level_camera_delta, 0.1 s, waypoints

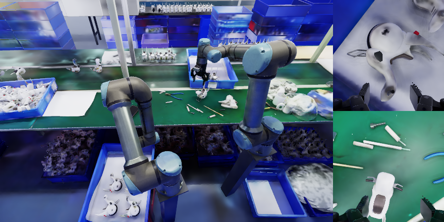R 247 759 1073, 0 100 -4, -83 2 56, 76. L -254 1177 678, 3 100 -6, -81 -1 -58, 61. Camera 927, 0 71 71, 100 0 0

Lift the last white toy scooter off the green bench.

R536516513503520499501 L500500500500500500501
